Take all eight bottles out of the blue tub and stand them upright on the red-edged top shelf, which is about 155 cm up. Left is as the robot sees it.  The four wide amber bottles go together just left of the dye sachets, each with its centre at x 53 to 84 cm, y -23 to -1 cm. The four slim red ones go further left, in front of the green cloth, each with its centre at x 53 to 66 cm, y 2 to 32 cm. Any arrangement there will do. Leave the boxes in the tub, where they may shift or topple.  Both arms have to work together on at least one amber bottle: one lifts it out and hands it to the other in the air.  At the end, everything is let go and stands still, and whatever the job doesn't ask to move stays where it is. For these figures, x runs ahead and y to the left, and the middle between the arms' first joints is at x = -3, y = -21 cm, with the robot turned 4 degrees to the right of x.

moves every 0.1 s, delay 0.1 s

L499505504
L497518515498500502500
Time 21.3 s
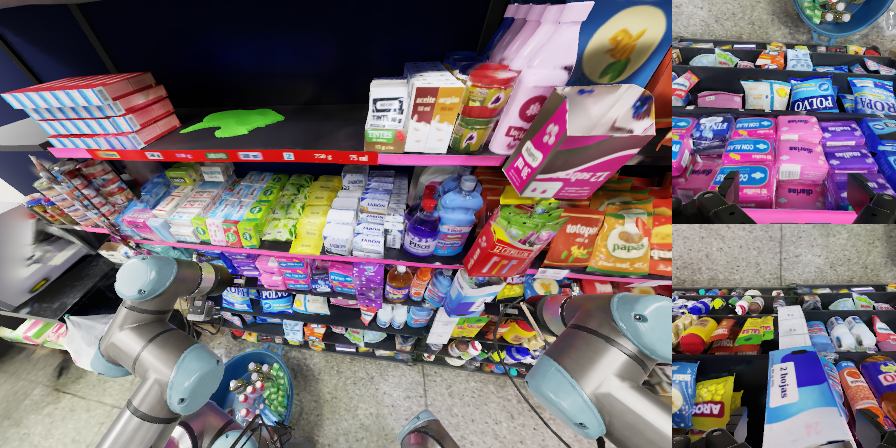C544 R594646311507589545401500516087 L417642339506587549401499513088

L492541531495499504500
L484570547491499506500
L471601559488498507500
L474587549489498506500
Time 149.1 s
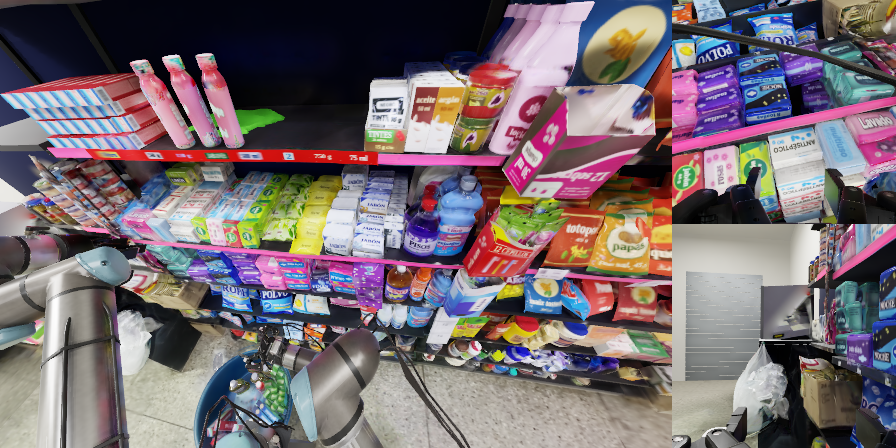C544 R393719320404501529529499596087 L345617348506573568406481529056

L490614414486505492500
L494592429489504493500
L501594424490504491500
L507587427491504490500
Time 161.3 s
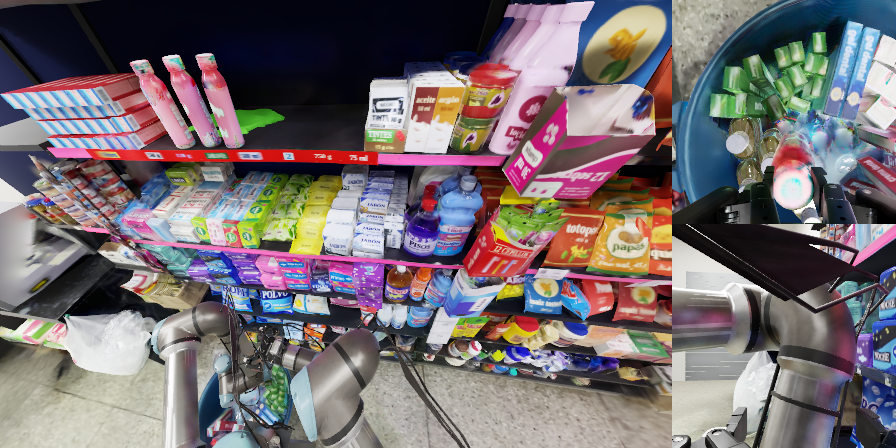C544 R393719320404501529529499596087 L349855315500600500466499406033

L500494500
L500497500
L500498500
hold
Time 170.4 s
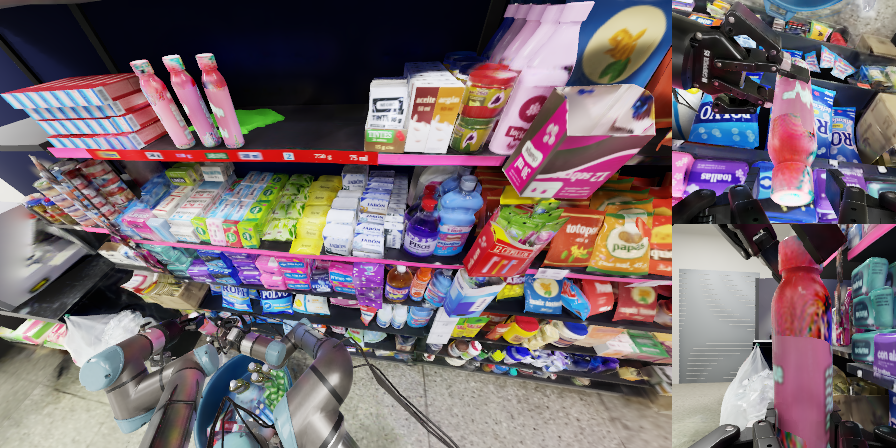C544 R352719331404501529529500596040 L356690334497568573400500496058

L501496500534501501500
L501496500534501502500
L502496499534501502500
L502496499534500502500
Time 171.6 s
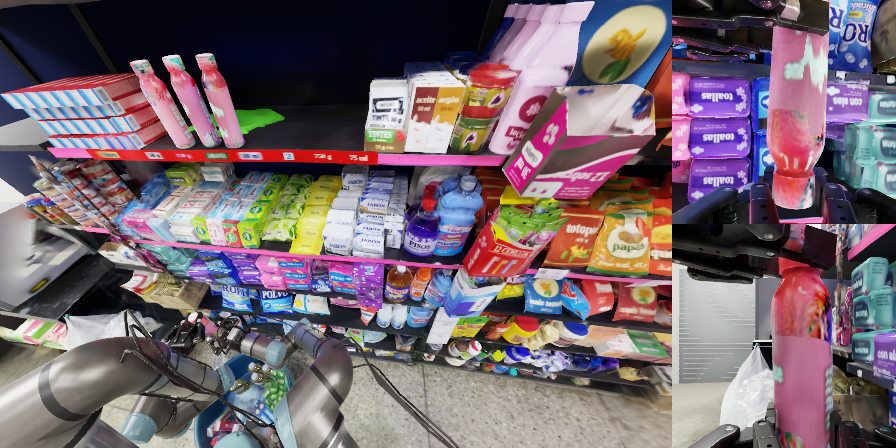C544 R352719331404501529529500596040 L356688335496509600400500496033

L500500500501500500467
L500500501500500500467
R500499500500500500540
R500498500500500500540
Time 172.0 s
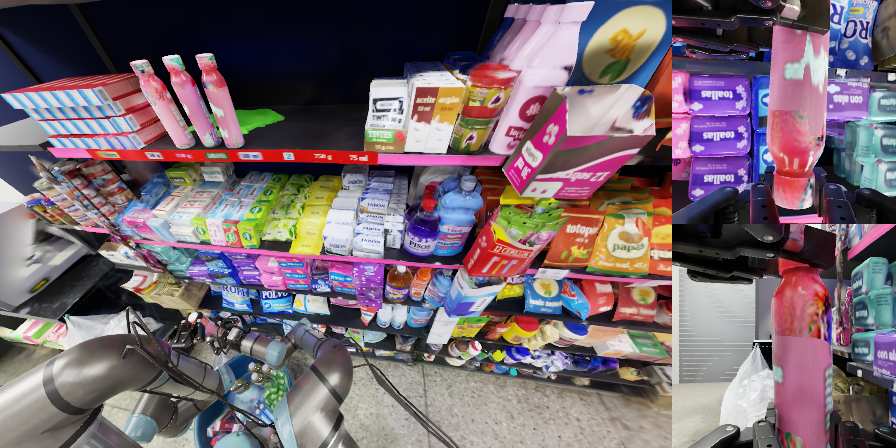C544 R352719331404501529529500596040 L356688335496508600400500496033

R500498500500499500540
R500498500500499500540
R499498500500499500540
R499498500500500500532
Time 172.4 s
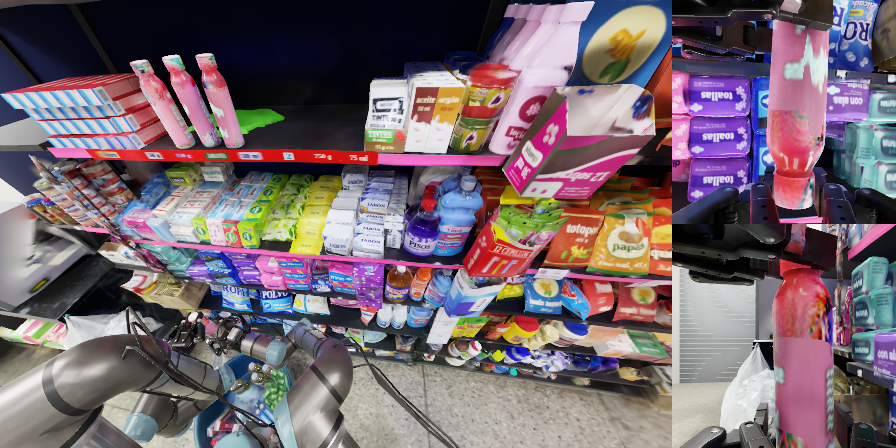C544 R352719331404501529529500596071 L356689335496509600400500496033

R499498500500500500516
R500499500500500500507
R500499500500500500507
hold
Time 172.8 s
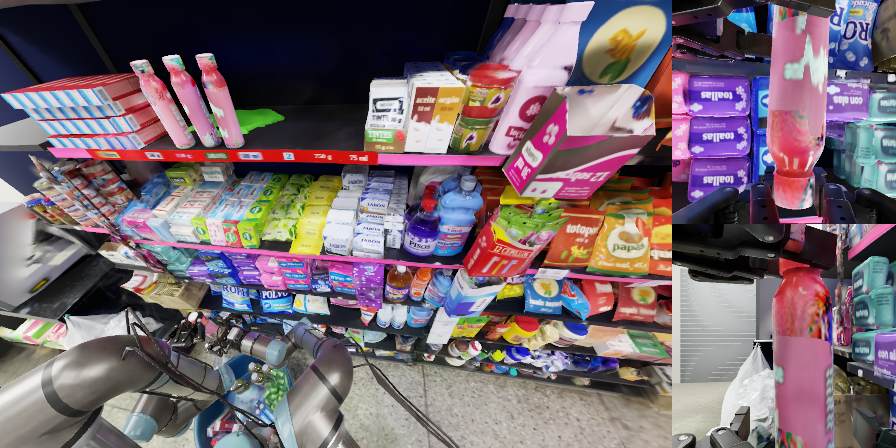C544 R352719332404501529529500596087 L356688335496509600400500496033

hold
R505501499
R520503498
R541505495
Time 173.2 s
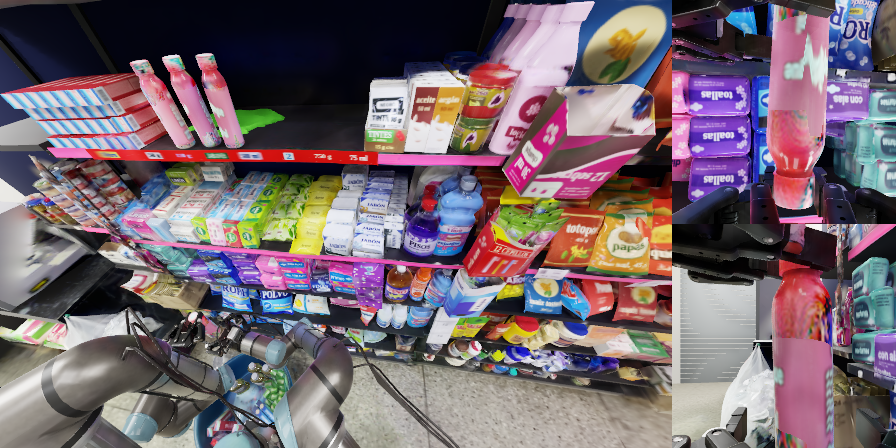C544 R352719331404501529529500596087 L356688335496509600400500496033

R565506490
R585505483
R597503475
R600499469
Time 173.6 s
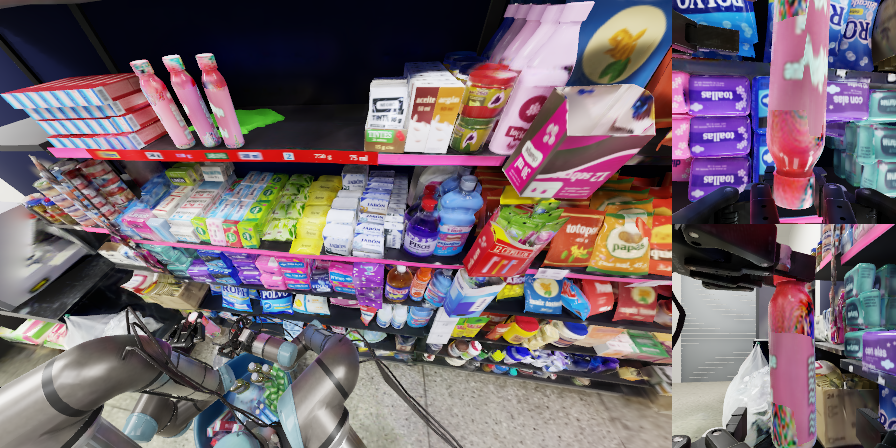C544 R365720330404501529529500596087 L356688335496509600400500496033

R592496466
R573495470
R549496478
R529498486
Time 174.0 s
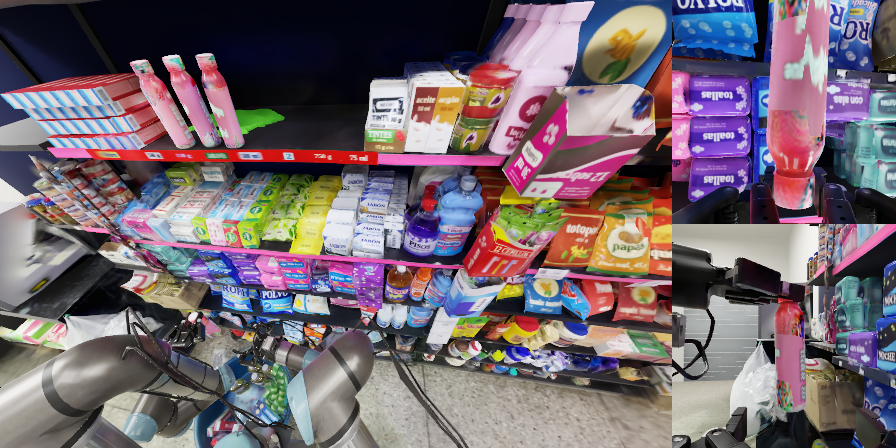C544 R389719322404501529529500596087 L356688335496509600400500496033

R515499493
R507500496
R503500499
hold
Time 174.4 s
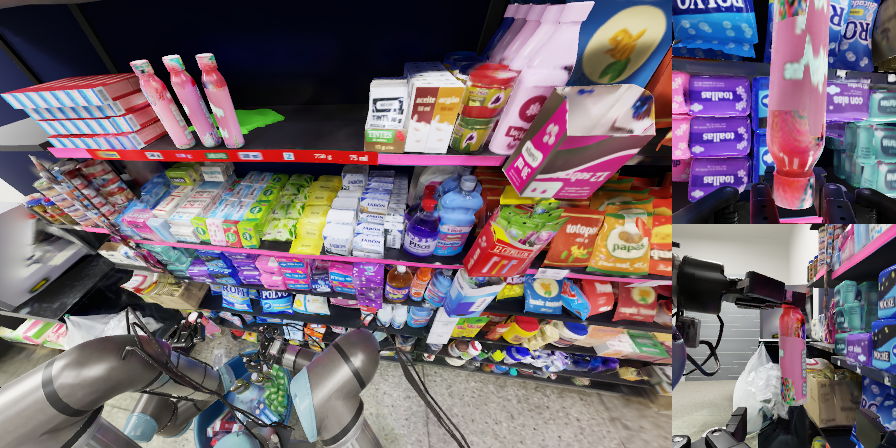C544 R393719319404501529529500596087 L356688335496509600400500496033

R498501501
R497501501
R497501501
R498501501
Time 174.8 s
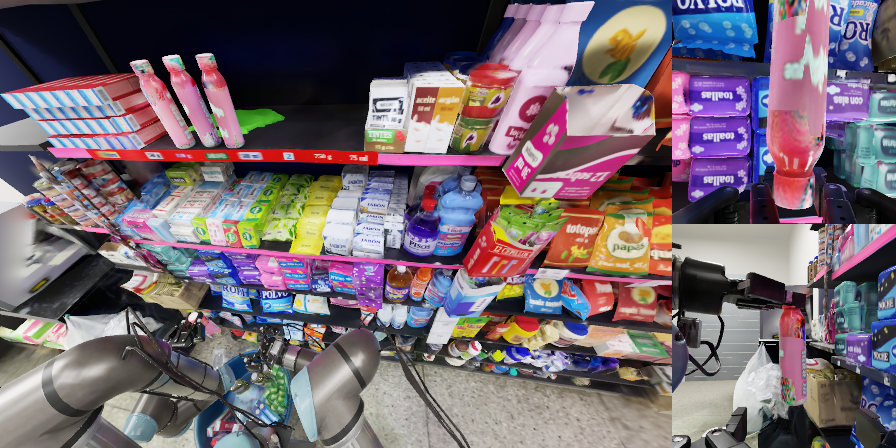C544 R393719320404500529529500596087 L356688335496509600400500496033

R498502500
R499502500
hold
hold
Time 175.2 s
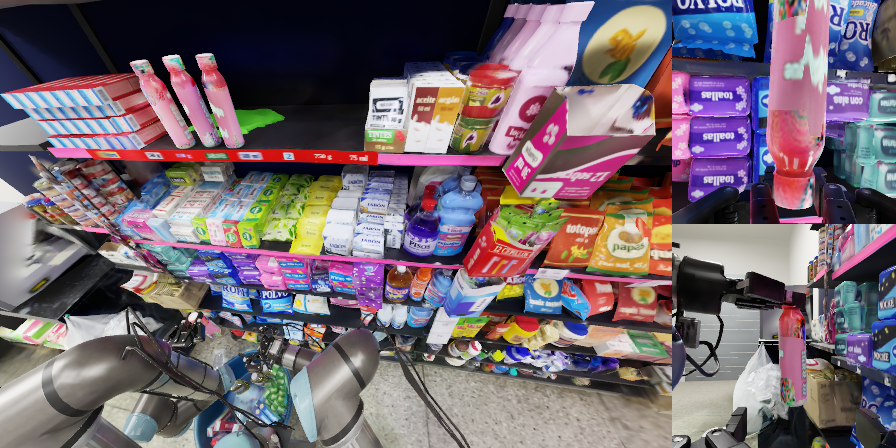C544 R392719320404501529529500596087 L356688335496509600400500496033

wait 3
L499499501
L496497505
L492495511
L487491518
L481485526
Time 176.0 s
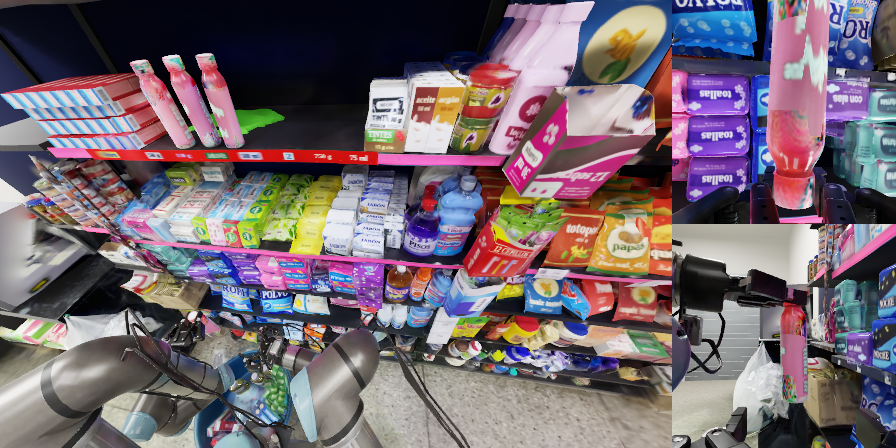C544 R392719320404501529529500596087 L355688337496509600400500496033

L476478534500501500490
L471470542
L468460547
L465450552500502500490
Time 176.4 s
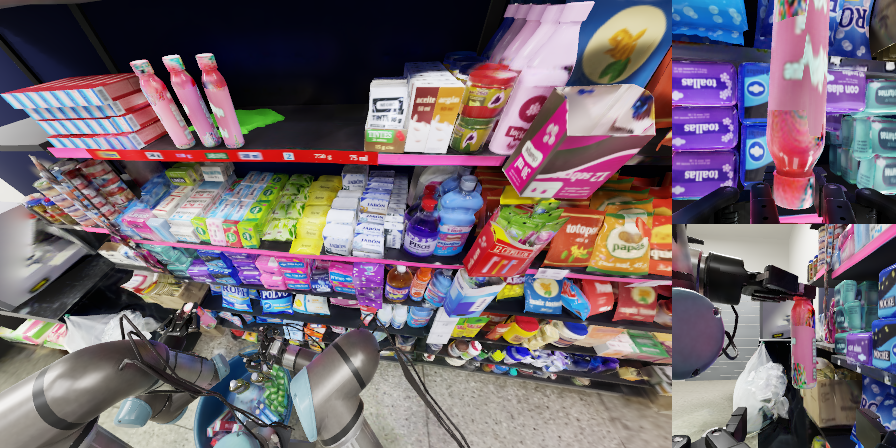C544 R392719320404501529529500596087 L349682345497509600400500497033

L464437554
L464424555500503500490
L466411554
L469397550
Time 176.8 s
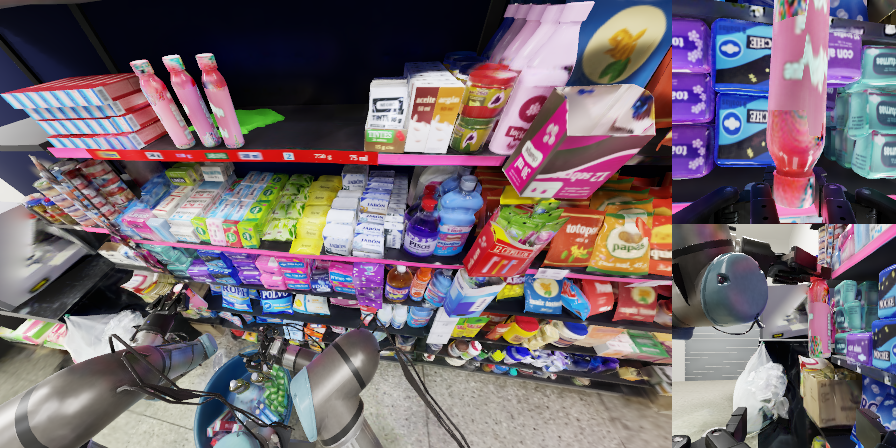C544 R392719320404501529529500596087 L340667358498509600400500498033

L473384545500503500490
L479372537
L487399526
L493392518500502500490
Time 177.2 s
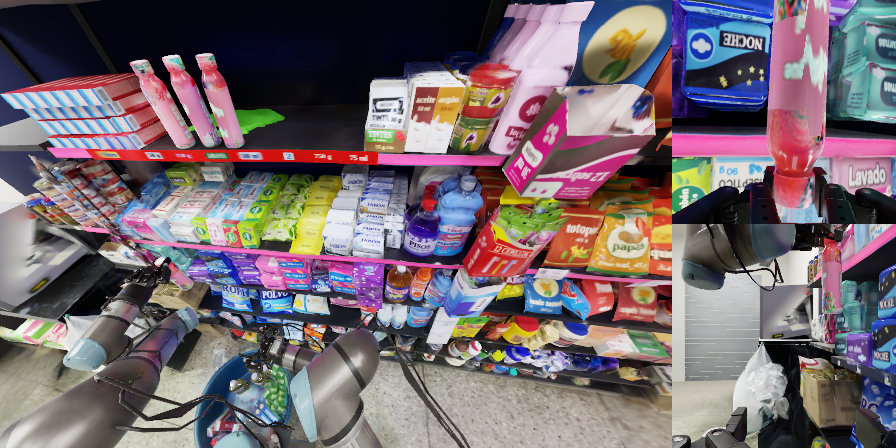C544 R392719320404501529529500596087 L333639369500509600400500500033

L499384510500502500490
L506369503500503500490
L507394500
L513387492
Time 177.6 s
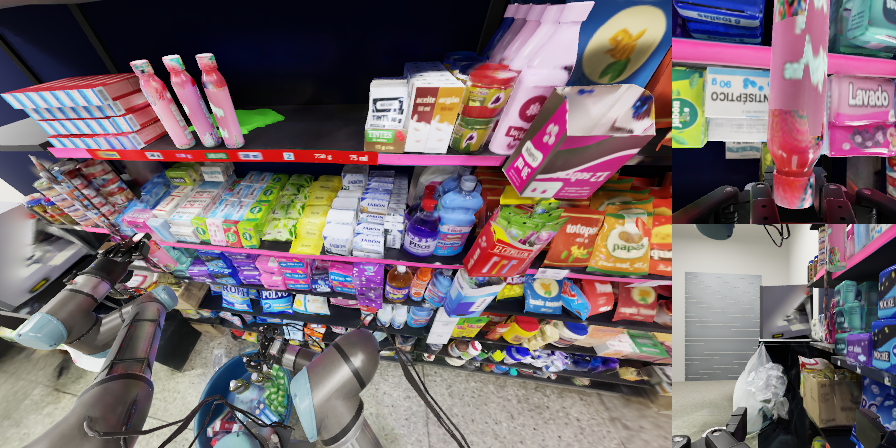C544 R392719320404501529529500596087 L333612371502509600400500502033

L520382483
L528372474500502500490
L524398476
L530396469
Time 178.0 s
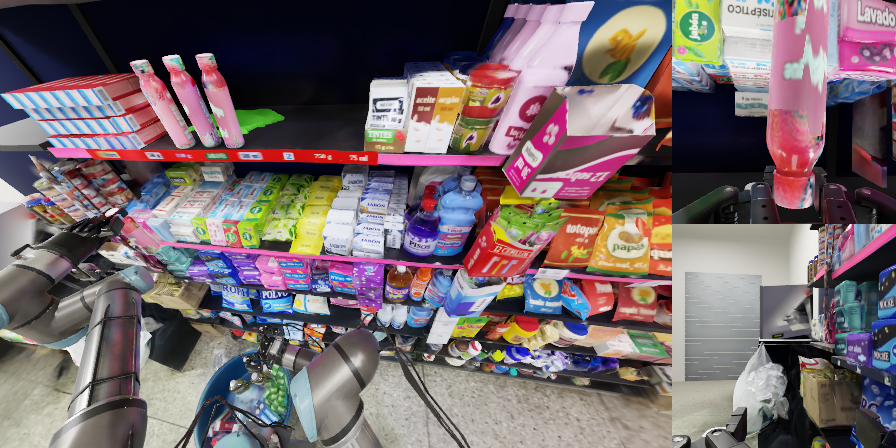C544 R392719320404501529529500596087 L337584367503508600400500503033

L535397462500502500490
L542394454
L547394448500502500490
L550400444
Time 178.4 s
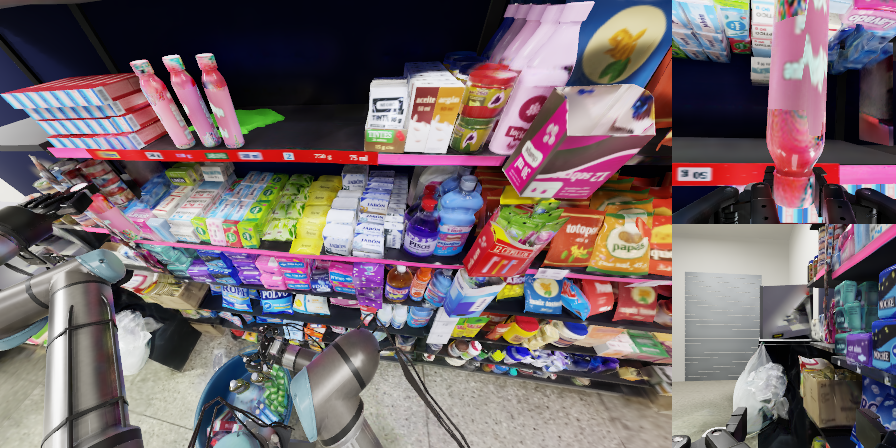C544 R392719320404501529529500596087 L345559358504508600400500504033

L549411444500502500490
L546423446
L541437452
L534451460
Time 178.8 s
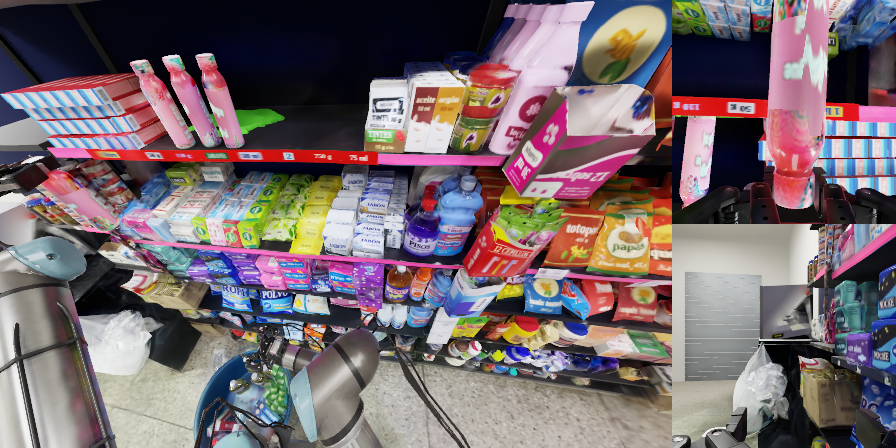C544 R392719320404501529529500596087 L356538345506508599400500506033

L525466471
L516479481
L510488490
L505494495
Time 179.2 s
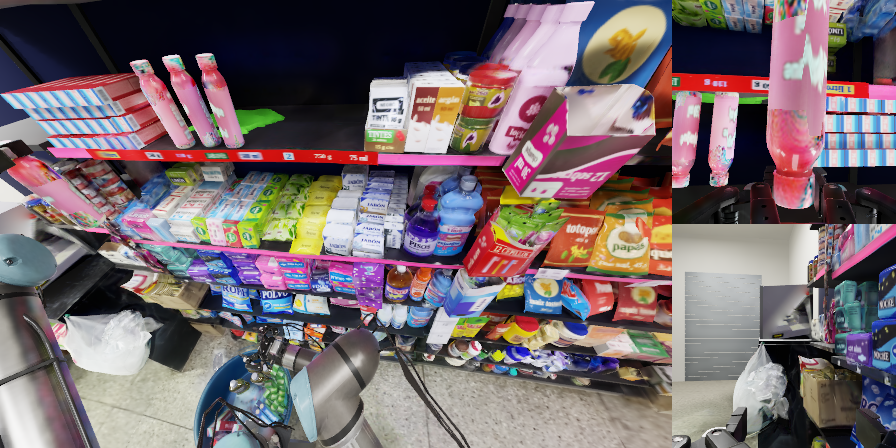C544 R392719320404501529529500596087 L362531339506508599400500506033

L503497498
hold
hold
hold
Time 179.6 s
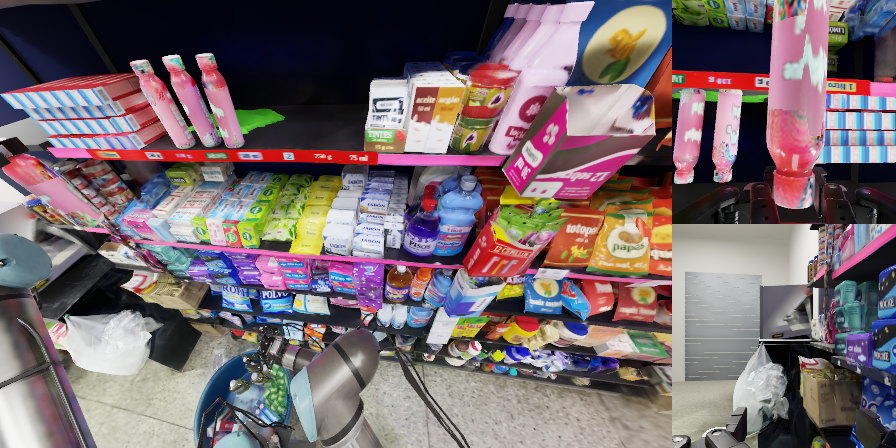C544 R392719320404501529529500596087 L363529338506508599400500506033

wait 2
L499498504500501500490
L499491515
L498481532499502500490
L500470553499503501490
L503461572499503501490
L510456589499503502490
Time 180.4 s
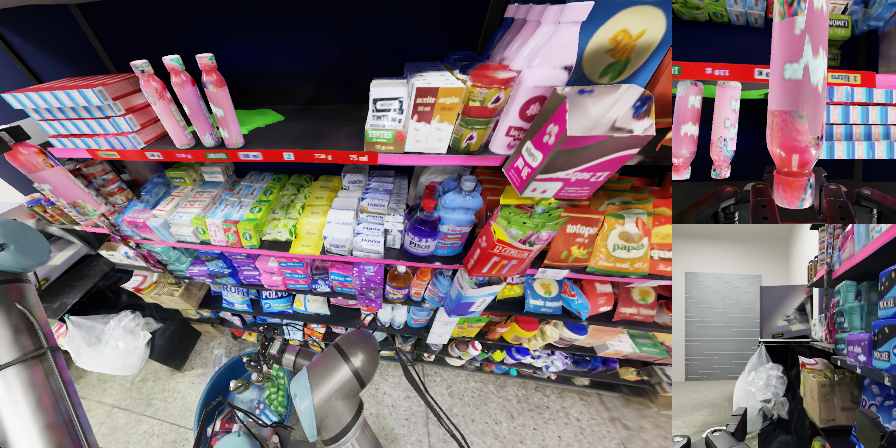C544 R392719320404501529529500596087 L363524346508509599400499508033

L518455600499504502490
L528458607499504503490
L537463607499504503490
L543471601499504503490
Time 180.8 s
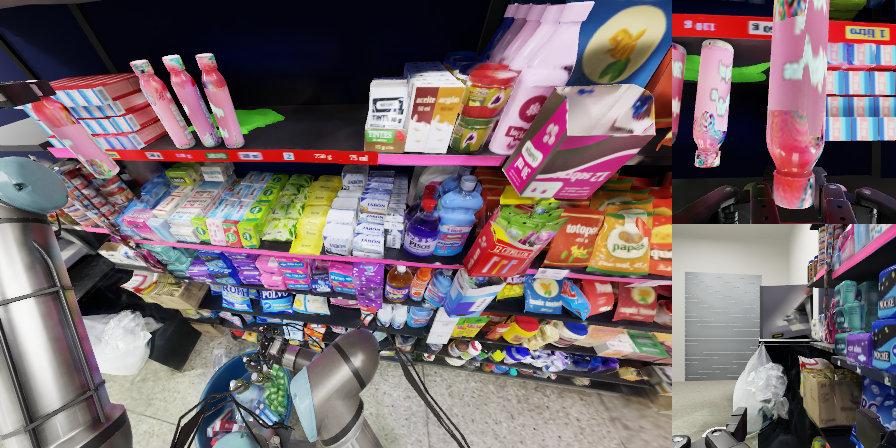C544 R392719320404501529529500596087 L367513370511510599401497511033

L546478590499504502490
L543486575499503502490
L535491555
L524496536
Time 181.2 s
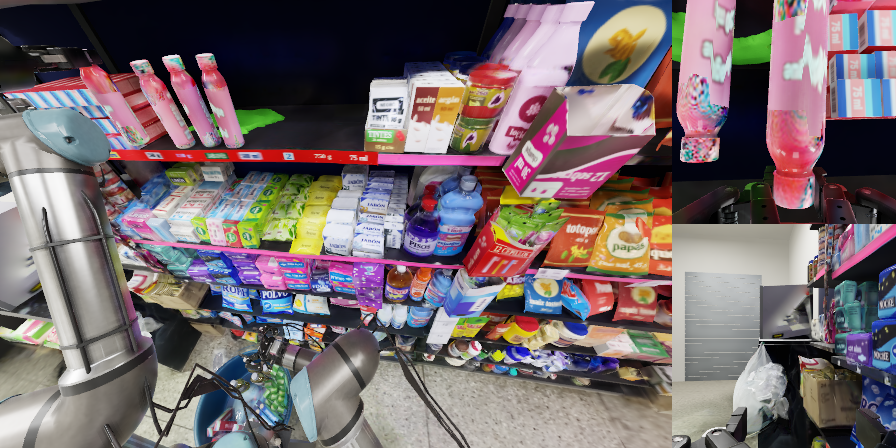C544 R392719320404501529529500596087 L376508389513511599401496514033

L514499521
L507500511
L503501506
L501501504
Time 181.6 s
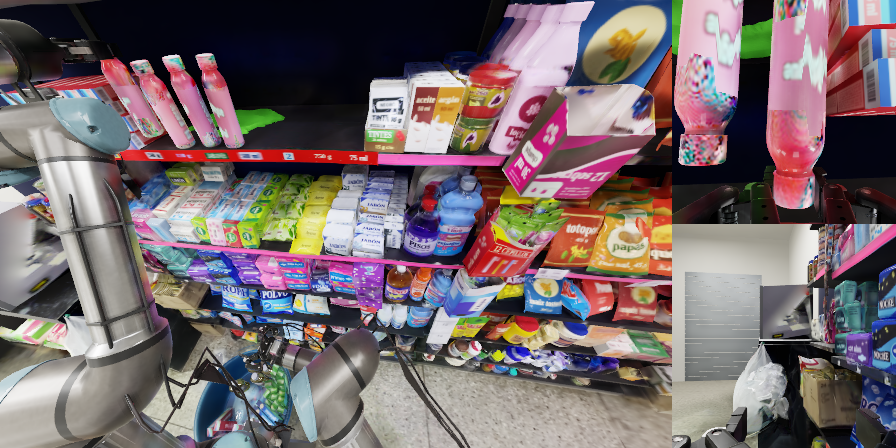C544 R392719320404501529529500596087 L381507395514511598401495515033

L500501502
hold
hold
hold
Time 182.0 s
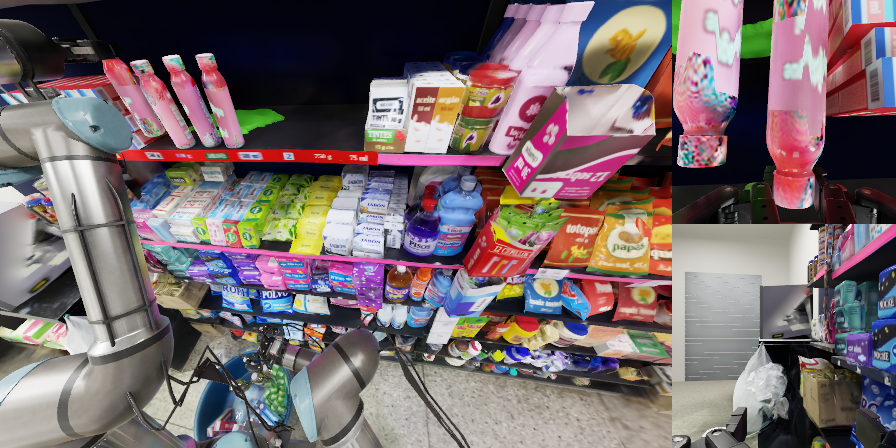C544 R392719320404501529529500596087 L381507396514511598401495515033

hold
L500506500
L500512500
L500517500
L500519498
L500517498
L500514498
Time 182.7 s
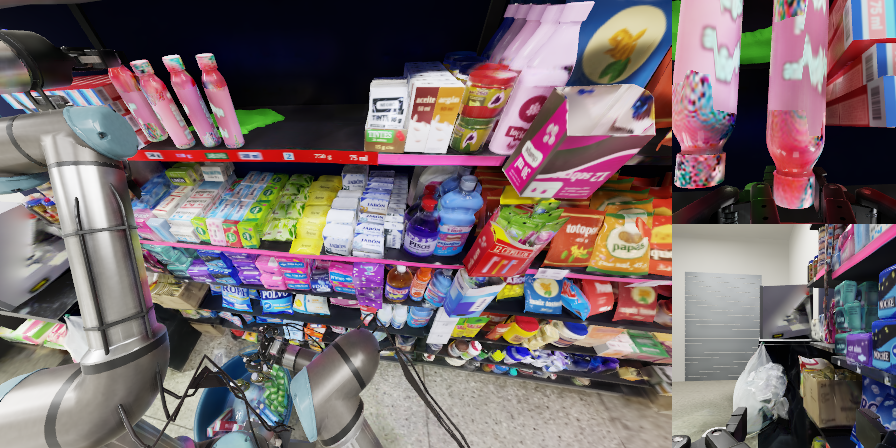C544 R392719320404501529529500596087 L381511396514511598401495515033

L500510498
L500506498
L500504498
L500502499
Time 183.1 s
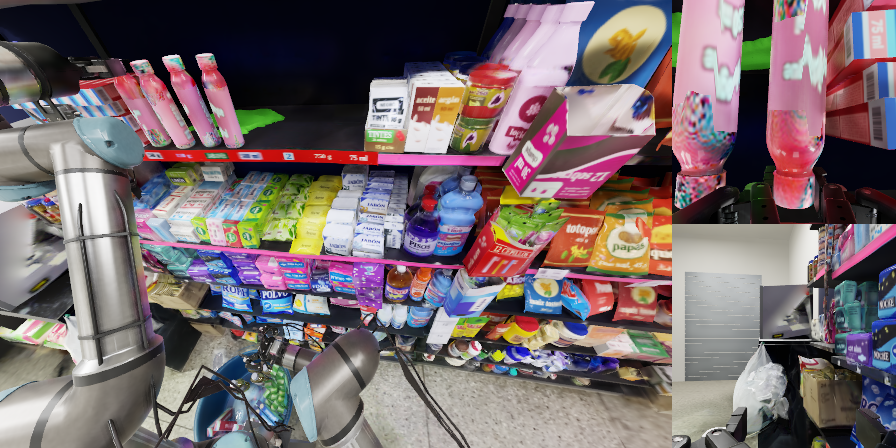C544 R392719320404501529529500596087 L381514396514511598401495515033

L500500498500500500523
L500499498500500500523
L500499497500500500523
L500499498500500500523
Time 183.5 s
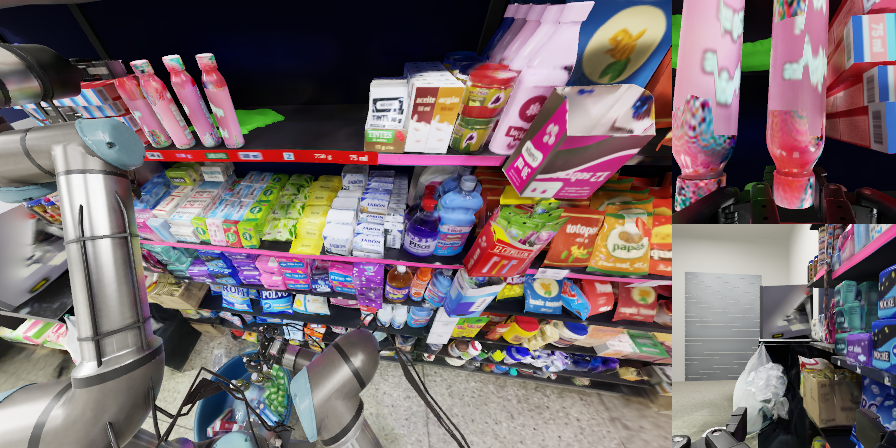C544 R392719320404501529529500596087 L381514396514511598401495515033

L499499492500500500522
L498499487500500500507
L497499483
L497499479
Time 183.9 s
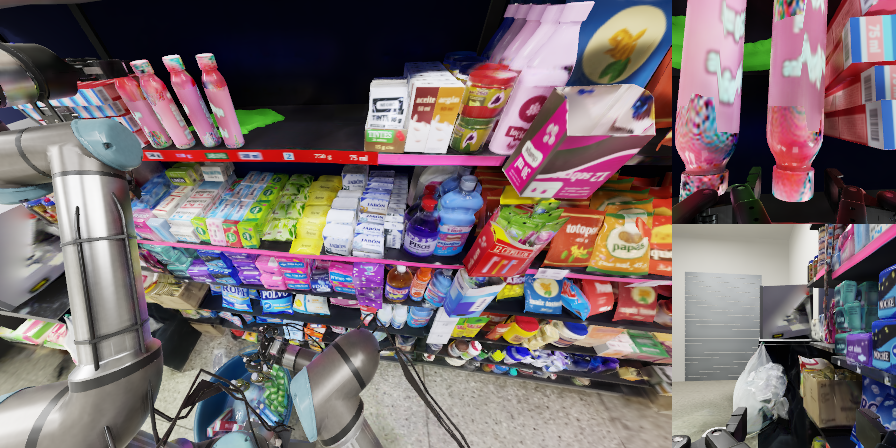C544 R392719320404501529529500596087 L381514394514511598401495515056

L497498478
L497498478
L497498480
L497499481
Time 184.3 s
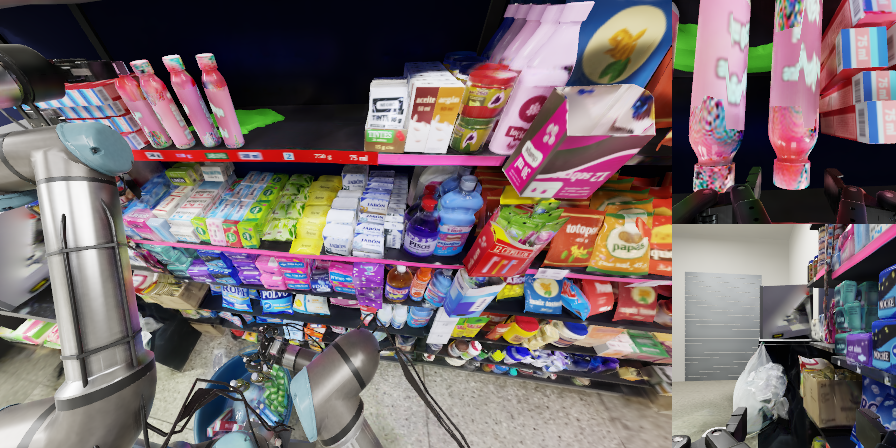C544 R392719320404501529529500596087 L380513389514511598401495515056

L497499483
L498500485
L498496485
L498492485
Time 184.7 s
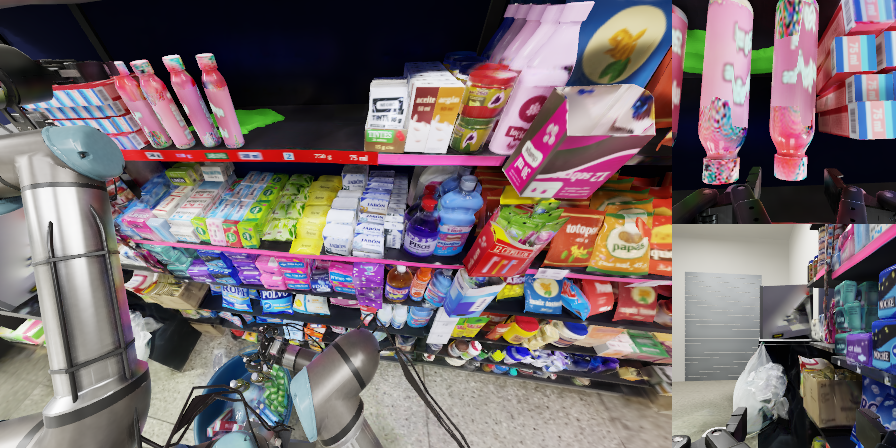C544 R392719320404501529529500596087 L379513385514511598401495515056

L497488484
L497485483
L497484483
L498488488
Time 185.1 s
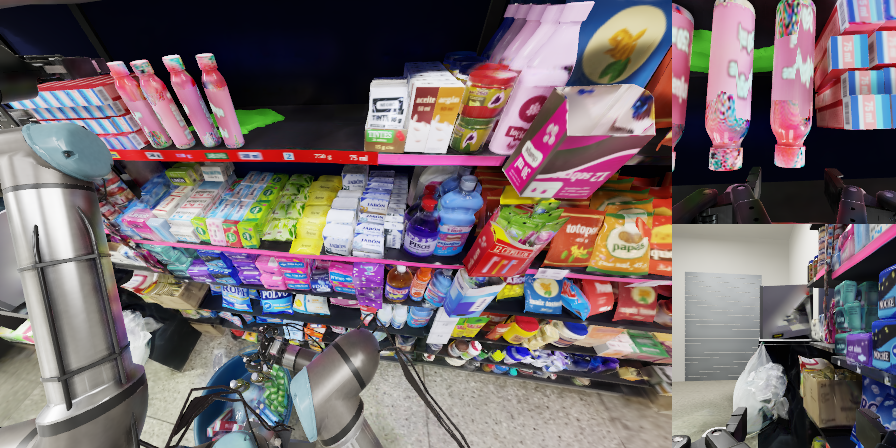C544 R392719320404501529529500596087 L379510380514511598401495515056

L499493493
L499496497
hold
hold
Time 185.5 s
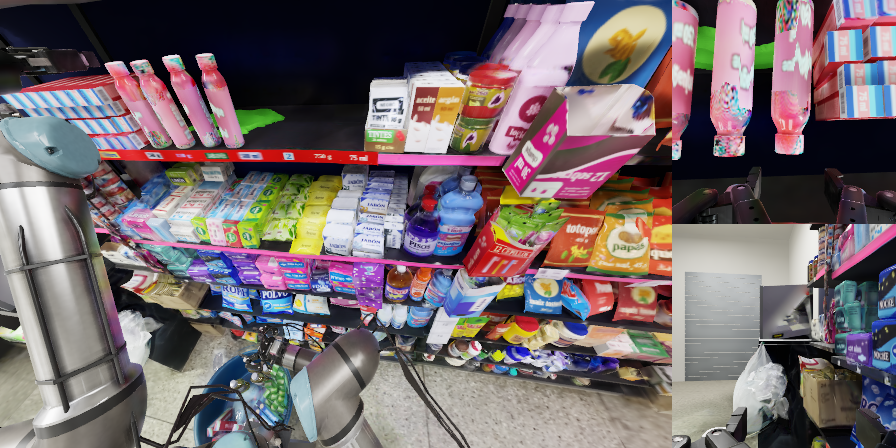C544 R392719320404501529529500596087 L379508379514511598401495515056

hold
hold
hold
hold
